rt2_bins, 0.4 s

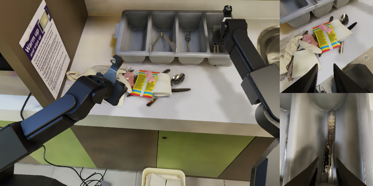R 724 -162 979, 55 1 -84, 2 -100 -1, 29. L 420 204 1032, 58 -37 -72, -53 -85 1, 29. Camera -15 80 1650, 56 8 -83, 9 -100 -4

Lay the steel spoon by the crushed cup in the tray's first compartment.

0 57 126 155 129 132 126 178 135 86 90 119 116 104 179
